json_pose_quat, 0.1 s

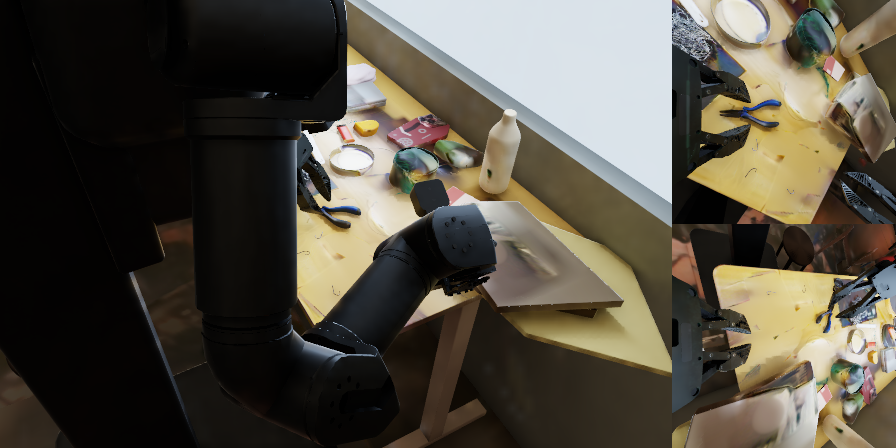R 290 -125 50, 9 49 -87, 98 -18 0, 21. L 257 182 21, 33 -36 -87, -75 -67 0, 45. Camera -119 -624 783, 33 66 -68, 89 -45 0
{"right": {"position": [0.290, -0.125, 0.050], "rotation": [0.167, -0.741, -0.620, -0.197], "gripper": 0.021}, "left": {"position": [0.257, 0.182, 0.021], "rotation": [0.103, 0.883, -0.395, 0.231], "gripper": 0.045}}

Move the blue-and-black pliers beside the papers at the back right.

{"right": {"rotation": [0.166, -0.741, -0.620, -0.198], "gripper": 0.020}, "left": {"position": [0.257, 0.181, 0.017], "rotation": [0.103, 0.884, -0.394, 0.231], "gripper": 0.044}}
